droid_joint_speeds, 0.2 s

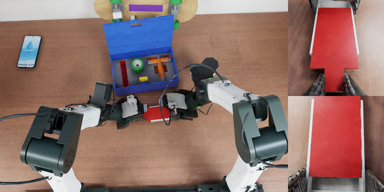R joints 11 110 59 -35 -36 -83, 302 -88 17, -5 58 -81, 100 9 1, 57. L joints -15 110 43 2 49 58, 290 34 18, 7 -81 -58, -100 -8 0, 20. Camera 23 20 891, 37 0 -93, -3 -100 -1

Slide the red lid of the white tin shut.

[0.00, 0.00, 0.00, 0.00, -0.01, -0.01, 0.82, -0.08, 0.02, 0.02, 0.08, -0.04, -0.11, 1.00]
